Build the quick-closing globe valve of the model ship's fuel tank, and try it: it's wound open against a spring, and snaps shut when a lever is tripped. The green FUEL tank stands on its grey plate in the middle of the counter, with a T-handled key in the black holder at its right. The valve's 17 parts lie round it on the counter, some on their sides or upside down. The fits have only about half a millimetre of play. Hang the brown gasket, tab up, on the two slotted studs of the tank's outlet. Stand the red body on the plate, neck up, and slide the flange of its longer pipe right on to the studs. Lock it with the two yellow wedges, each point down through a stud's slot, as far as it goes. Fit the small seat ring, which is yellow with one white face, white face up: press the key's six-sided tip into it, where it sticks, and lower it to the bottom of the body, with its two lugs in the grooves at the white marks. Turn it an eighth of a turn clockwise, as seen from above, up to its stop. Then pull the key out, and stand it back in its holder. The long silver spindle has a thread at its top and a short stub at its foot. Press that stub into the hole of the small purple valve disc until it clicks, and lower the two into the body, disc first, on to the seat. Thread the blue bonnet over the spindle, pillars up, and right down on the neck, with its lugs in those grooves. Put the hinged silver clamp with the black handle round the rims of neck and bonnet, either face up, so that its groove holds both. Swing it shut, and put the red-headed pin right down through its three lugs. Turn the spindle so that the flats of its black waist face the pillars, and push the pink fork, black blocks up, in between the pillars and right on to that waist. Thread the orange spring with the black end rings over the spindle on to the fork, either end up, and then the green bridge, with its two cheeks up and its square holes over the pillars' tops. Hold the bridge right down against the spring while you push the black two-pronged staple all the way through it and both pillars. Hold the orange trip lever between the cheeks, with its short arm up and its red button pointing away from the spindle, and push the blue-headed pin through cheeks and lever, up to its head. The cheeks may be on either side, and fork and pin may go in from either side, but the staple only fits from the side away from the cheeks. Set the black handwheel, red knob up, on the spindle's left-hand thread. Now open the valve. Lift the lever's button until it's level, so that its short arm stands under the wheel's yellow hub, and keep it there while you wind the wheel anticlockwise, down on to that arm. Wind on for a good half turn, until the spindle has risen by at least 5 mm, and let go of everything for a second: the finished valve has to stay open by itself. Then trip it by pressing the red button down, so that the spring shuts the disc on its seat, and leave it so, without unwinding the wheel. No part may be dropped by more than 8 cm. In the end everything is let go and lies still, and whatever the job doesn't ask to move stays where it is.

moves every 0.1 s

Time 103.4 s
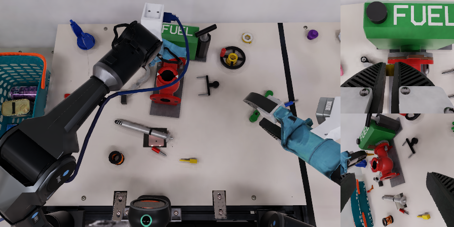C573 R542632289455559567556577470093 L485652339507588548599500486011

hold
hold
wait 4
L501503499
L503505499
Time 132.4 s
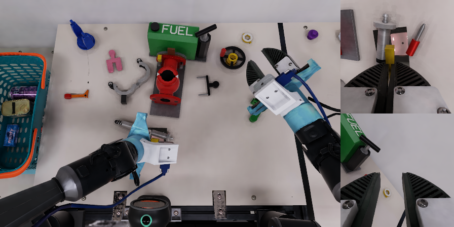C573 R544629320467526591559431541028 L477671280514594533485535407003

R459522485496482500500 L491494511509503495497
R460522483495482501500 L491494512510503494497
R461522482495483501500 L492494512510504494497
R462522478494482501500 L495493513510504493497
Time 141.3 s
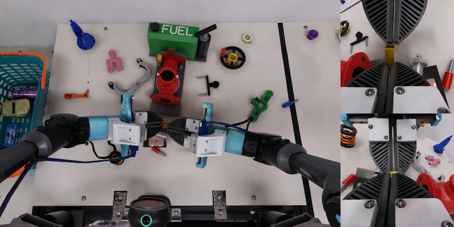C573 R492658285411537528510456589000 L487664290581556519491544411003

R498497501 L510492490499505496497
R498497501 L510492490499505496497
R498497501 L510492490499505496497
R498497501 L510492490499505496497
R498497501 L510492490499505496497
R498497501 L510492490499504496497
R498497501 L510492490499504496497
R498497501 L510492490499505496497
R498497501 L510492490499505496497
R498497501 L510492490499504496497
R498497501 L510492490499504496497
R498497501 L510492490499505496497
R498497501 L510492490499505496497
R498497501501500501527 L510492490499504496497
R498497501501500501527 L510492490499504496497
R498497501501499501520 L510492490499505496497
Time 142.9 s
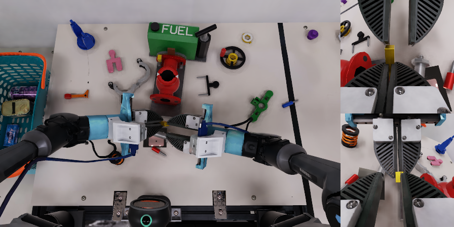C573 R492659284411537527509456589025 L487664291581555520492544410003

R499496504 L510493487499506497497
R499496504 L510494487500506497497
R499496504 L510494487500506497497
R499496504 L510494487500506497497
R499496505 L510494487500506497497
R499496505 L510494487500506497497
R499496504 L510494487500506497497
R499496504 L510494487500506497497
R499496504 L510494487500506497497
R499496505 L510494487500506497497
R499496505 L510494487500506497497
R499496504 L510494487500506497497
R499496504 L510494487500506497497
R499496505 L510494487500506497497
R499496505 L510494487499506497497
R499496504 L510494487500506497497
R499496504 L510494487500506497497
R506494502 L510494487500506497497
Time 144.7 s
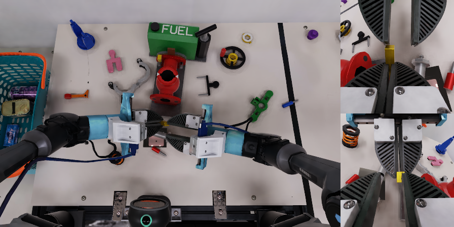C573 R492659284411537527509456589027 L487664291581555520492543410003

R512492500 L510494487500506497497
R518490497501501500500 L510494485500506497497
R521490496 L510494486500506497497
R517492498 L506496489500504498497
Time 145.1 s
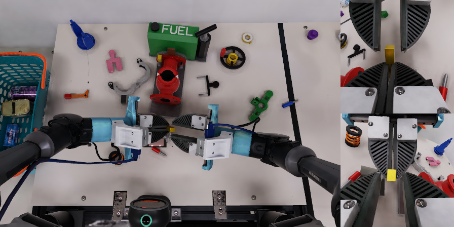C573 R496656283411537527508455589027 L493660285586550512487543411003

R515493496 L498502499
R514493493499502499500 L488510511501495505497
R514492493499503499500 L485513514501494507497
R513493493499503499500 L485514515501493507497
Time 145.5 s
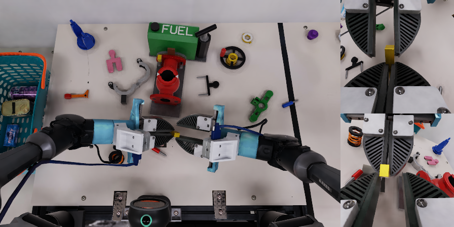C573 R499654282411537527508455589027 L495658282588547508485544411003

R512495494499503499500 L484515515501493507497
R512496495499503499500 L485515515501493507497
R512496494499503498500 L487513512501494506497
R511498494499503498500 L491510508500496505497
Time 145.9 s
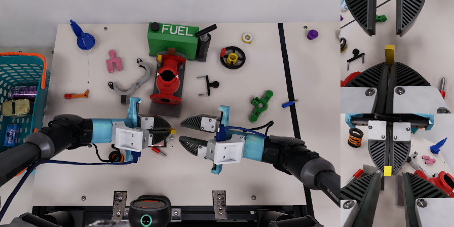C573 R501652281412537529509454588027 L492660285585551513487544411003

R509500495499503499500 L495505504500498503497
R507502497 L498502501
R506502497
R506501498
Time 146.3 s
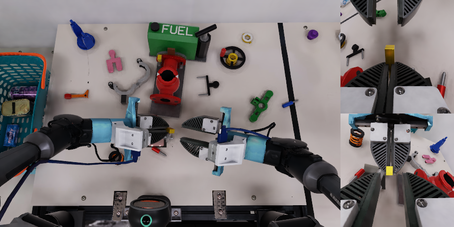C573 R502652280412538529510454588027 L491661285584552513487544411003

R506501498
R504502499
R502502499
R501501499
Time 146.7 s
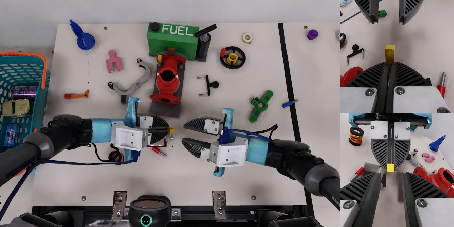C573 R503652280413538530511455589027 L491661285584552514487543411003

hold
hold
hold
hold
R493504501
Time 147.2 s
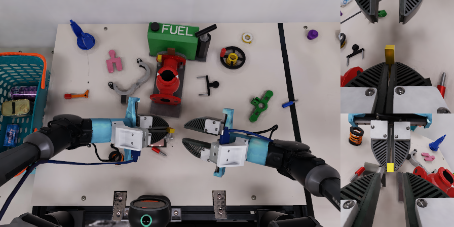C573 R503652280413538531511455588027 L491661285584552514487543411003

R487507503499500499500
R484509504
R488507505
R489505506
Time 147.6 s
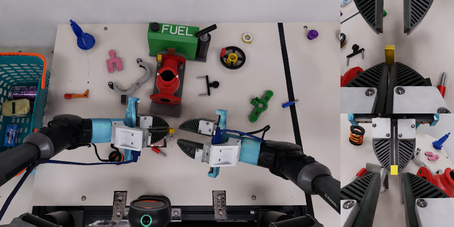C573 R499654279413540530511456589027 L491661285584552514487543411003

R489503507
R488503507
R489502508
R490502508
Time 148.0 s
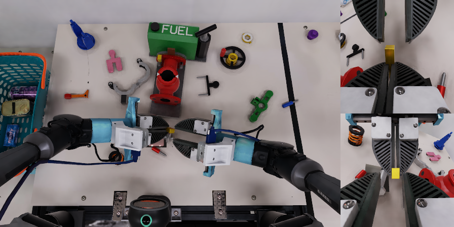C573 R497656280413540530511457589027 L491661285584552514487543411003

R490502508
R490501508
R492500506
R495499505
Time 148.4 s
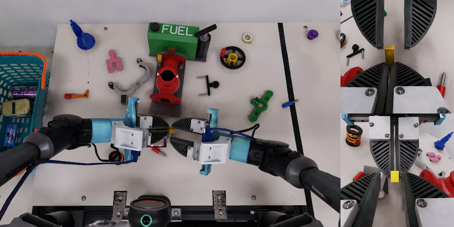C573 R495657281414540530511457589027 L491661285584552514487543411003

R496499505
R497499505
R497499505
R496499504
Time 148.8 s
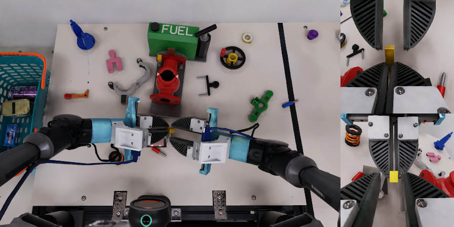C573 R495657281414540530511456589027 L491661285584552514487543411003

R497499503
R498499502
hold
hold
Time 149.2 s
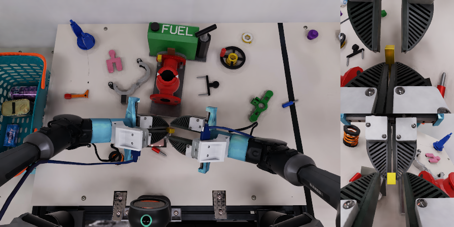C573 R494657282413540530511456589027 L491661285584552514487543411003

hold
hold
R500500500501500500473
R500500500501500500473
R500500500500500500487
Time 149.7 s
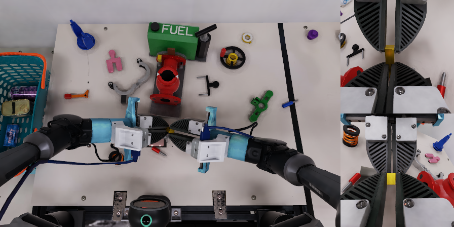C573 R494657282413540531511455589011 L491661285584552514487544411003

R500500499500500500491
R500500500500500500491
R500500499500500500491
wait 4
L500500500500500500514
L500500500500500500511
L500500500500500500508
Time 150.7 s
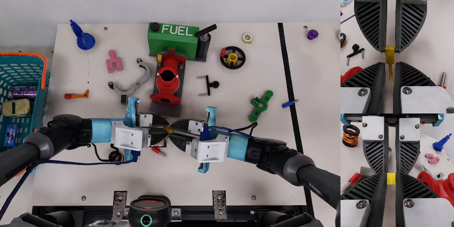C573 R494657282413539531511455589011 L491661286584552514487544411013

hold
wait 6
L491496499
L484492498
L485492497
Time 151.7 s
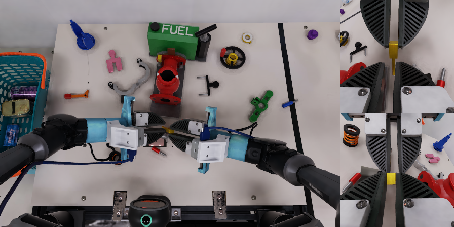C573 R494657282413540531511455589011 L488660286584552515489544411013

L487492494
L489492493
L490493493
L491494494
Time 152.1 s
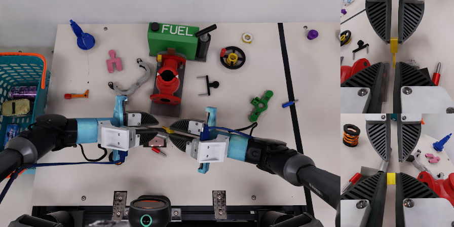C573 R494657282413540531511455589011 L484657285584552515489544411013

L492495495
L493495495
L493495495
L493495494
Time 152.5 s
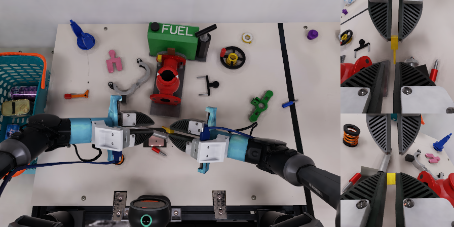C573 R494657282413540531511455589011 L481656285584552515489544411013

L496497495
L499498495
L500499496
L500499497
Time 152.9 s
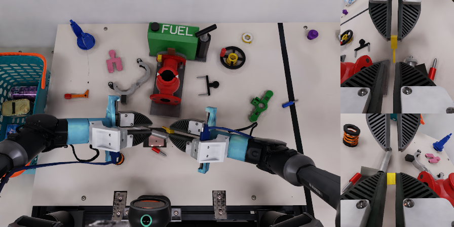C573 R494657282413540531511455589011 L480655285584552515488544411013

L501500497
L501500497
L501500497
L500500498
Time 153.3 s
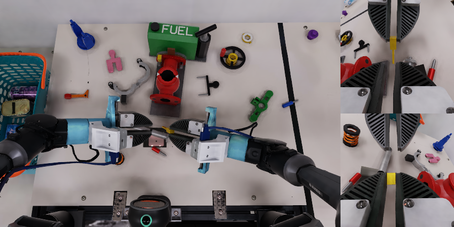C573 R494657282413540531511455589011 L481655284584552514488544411013

hold
hold
hold
hold
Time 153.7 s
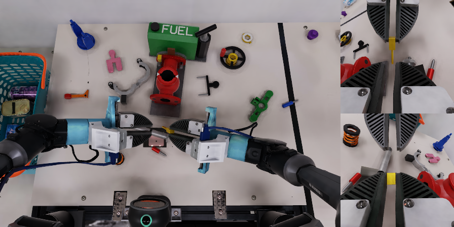C573 R494657282413540531511455589011 L481655284584552514488544411013

R502489514500505501491 L501491509502494498540
R503479527501511502491 L502481518504489496540
R504469535500515504491 L501476524505485494540
R504464538500516506491 L500476526504484494540
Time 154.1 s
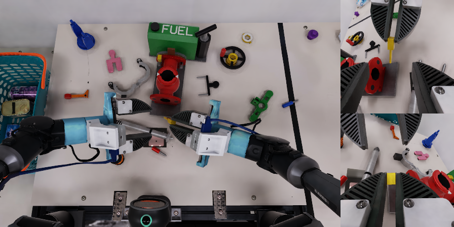C573 R495651289417538540521455587011 L481650288585547523498547412065

R505462537500516507491 L499478524504485495536
R503471527500511505491 L499485517503489496520
R504470525500511506491 L498485516502489496506
R505466525500512508491 L497483517502488495500
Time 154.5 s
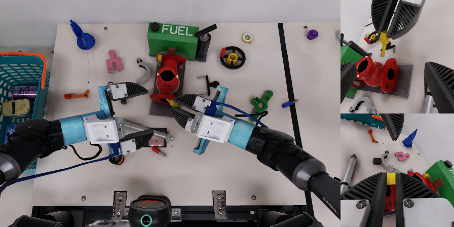C573 R496644296420534550533456584011 L481645292584543533509549414093

R506459527500514509491 L495479519503486495500
R505466522500510508491 L496484516502489496500
R506465520500510508491 L495484515502489496500
R507463519499511510491 L494482515501488495500
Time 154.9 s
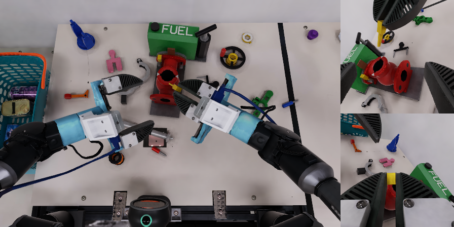C573 R499633303425528560548460578010 L479639297581537545522551417093

R509456521499513511491 L492479516501486493500
R506465516500509509491 L493484513501489495500
R507464514500509510491 L492484512500489494500
R508461513499509511491 L491482512500488494500
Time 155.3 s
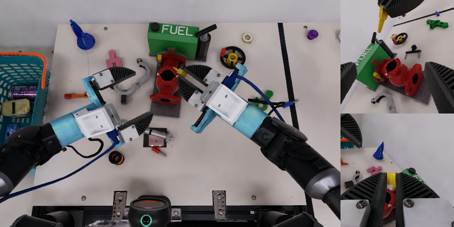C573 R501622308430522568560466572010 L477633301578531554535551421093

R510455515499511513491 L490480512500487493500
R512447517498513516491 L486475514500484490500
R515444518496514518491 L482473514499483488500
R516445520494516520491 L479472513498482487500
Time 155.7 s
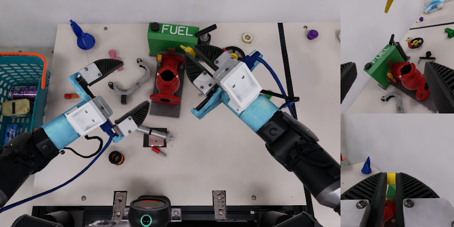C573 R505608313438513578575479563010 L473625304571523566552546428093

R517449520492516520491 L477472511498482487500
R513462521488515518491 L476474508496482485500
R509473521485513516491 L476476506495482484500
R505487524483513513491 L475480505494483484500
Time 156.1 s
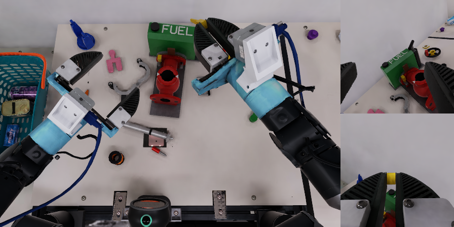C573 R509595320450513586587501550010 L466617306560514578571535439093

R503500527481513510491 L474484503493484484500
R503513532481515506491 L473488502492485484500
R504519535482517504491 L473492501491485484500
R501527534483517501491 L473496501490486485500
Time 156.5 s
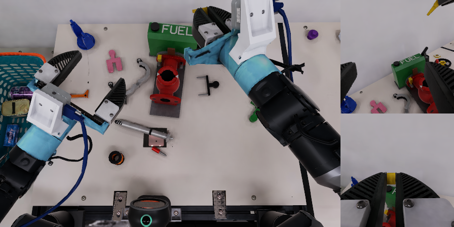C573 R510599329463528589593518533010 L457612307548511587585518450093

R498532531484515497491 L474499500489487485500
R497525521488510496491 L481501500491491489500
R495528517487508496491 L482503500491491490500
R494532515486508496491 L480505499491490489500
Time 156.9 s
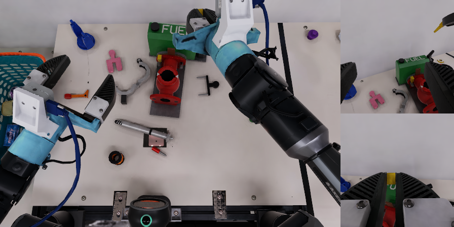C573 R509609336475544587597519518010 L452612306541513590591503458093

R494528513488507496491 L482504499492491491500
R493533510487507495491 L480506499491490490500
R492536509486508494491 L477508500490489489500
R493530507488507494491 L479507500491491491500
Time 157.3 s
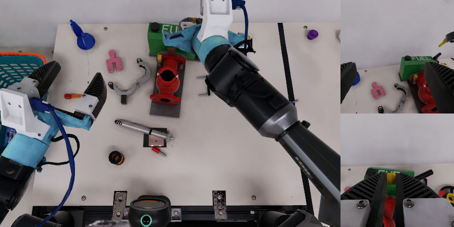C573 R507621338485558580599516507010 L446614306533517593594489469093

R493533504487507494491 L475509500490489491500
R492536502486507493491 L471510500490486491500
R493531501488506494491 L473509500491487494500
R493535498488506493491 L475512498489488493500
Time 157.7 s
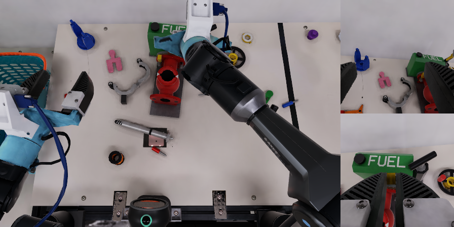C573 R504632338495570571600509498010 L437618306522525594596477483093

R493537496487507493491 L476515496487488492500
R494528497490506495491 L482510497490491493500
R495528496491505495491 L487512495489493492500
R496528496492505495491 L490514493487494489500
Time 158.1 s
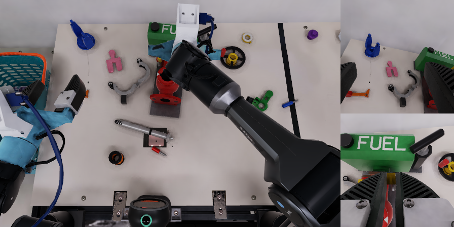C573 R502643336503578562600502492010 L432624304514536592595469497093

R497526498494505496491 L494515491485495487500
R497525499495504497491 L498515489484498487500
R499520502498503499491 L496516489484497488500
R501516504 L493516489484496489500
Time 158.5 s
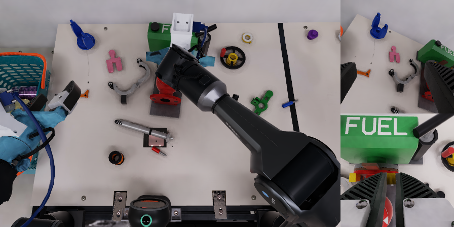C573 R502651335507581558599499489011 L429630300514550586589456511093

R501510504 L493517488483496489500
R501506504 L495517488482496489500
R501504504 L503515486482498487500
R501503504 L507512486483500486500
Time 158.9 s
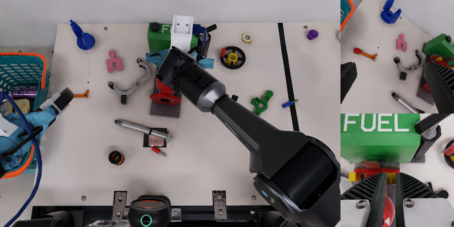C573 R501652335507582557599500488011 L426635296516562577582449525093

R501503504 L513508485484501483500
R501503504 L518503486485503482500
R501502503 L522495487488505481500
R500500502 L523491489491506482500
